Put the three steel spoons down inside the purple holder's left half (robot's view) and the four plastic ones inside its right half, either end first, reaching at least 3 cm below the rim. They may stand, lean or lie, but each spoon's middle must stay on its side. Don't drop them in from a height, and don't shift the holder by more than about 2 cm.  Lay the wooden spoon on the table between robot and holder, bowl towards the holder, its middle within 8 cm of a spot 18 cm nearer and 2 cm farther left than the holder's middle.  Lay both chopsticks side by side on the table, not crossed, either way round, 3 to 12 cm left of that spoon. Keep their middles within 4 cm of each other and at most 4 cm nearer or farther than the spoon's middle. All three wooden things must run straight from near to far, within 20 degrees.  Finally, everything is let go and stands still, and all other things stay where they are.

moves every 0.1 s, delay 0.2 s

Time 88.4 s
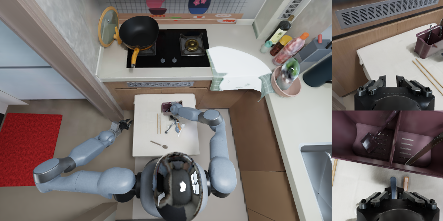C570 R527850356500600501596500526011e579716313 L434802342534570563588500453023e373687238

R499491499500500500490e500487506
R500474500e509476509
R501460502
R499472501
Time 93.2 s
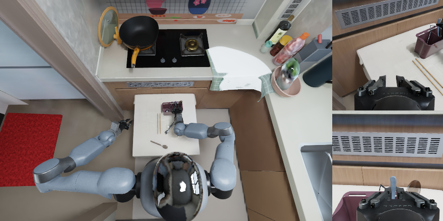C570 R527820388492539592600500509011e597730298 L434802342534570563588500453023e373687238

Re502504496
R503501500
R503501500
R502500500
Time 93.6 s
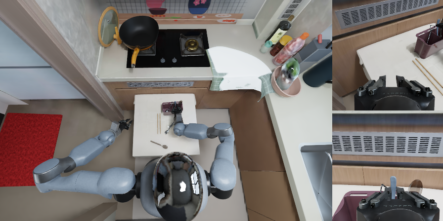C570 R527820388492539592600500509011e597731297 L434802342534570563588500453023e373687238

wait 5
R500500500500500500514
R500500499500500500513
R499495485499498500511
R498490471497496500500
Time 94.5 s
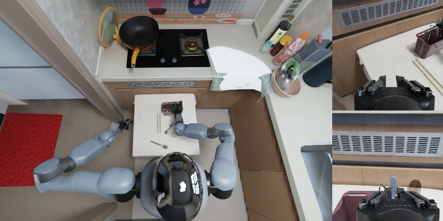C570 R527820388492539592600500509016e598731297 L434802342534570563588500453023e373687238

R495488464497495500500e526495488
R494490477498497501500e516500489
R493498474496495501500
R493498469495492500500
